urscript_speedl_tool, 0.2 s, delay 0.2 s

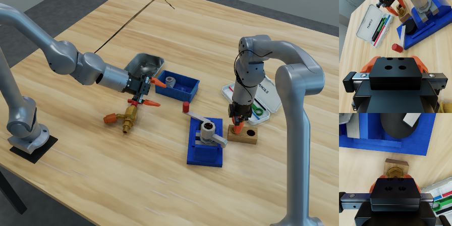R 222 813 686, 0 100 0, 1 0 100, 32. L -30 705 725, 78 59 18, -31 63 -72, 54. Camera 863, 0 74 68, 100 0 0

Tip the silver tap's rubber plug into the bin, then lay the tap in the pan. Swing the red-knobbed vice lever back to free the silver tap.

speedl(in_tool([0.004, -0.002, -0.117, 0.00, 0.00, 0.00]), a=5) # right
rq_move(164) # right
speedl(in_tool([0.084, 0.078, 0.016, 0.59, -0.04, -0.97]), a=5) # left
rq_move(103) # left
